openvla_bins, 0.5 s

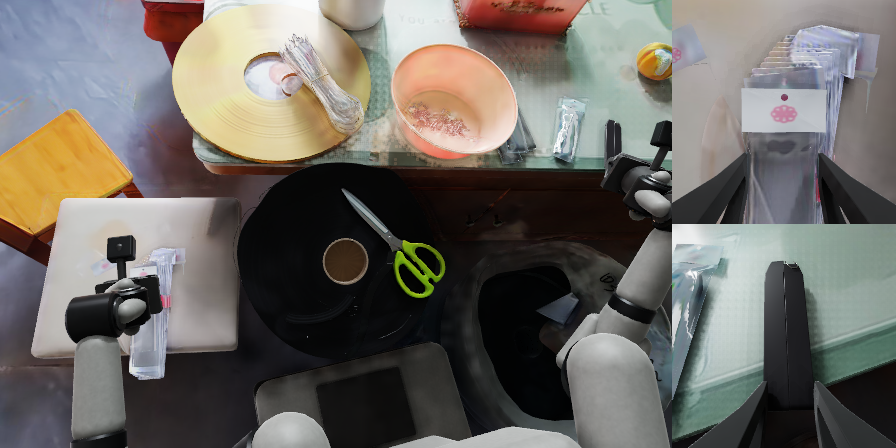R 563 -117 864, 16 -43 89, 95 31 -2, 29. L -373 130 836, -16 0 99, 98 -13 16, 42. Camera 719, 11 -37 -92

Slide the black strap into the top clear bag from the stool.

119 109 93 182 159 95 44 140 99 83 171 165 109 86
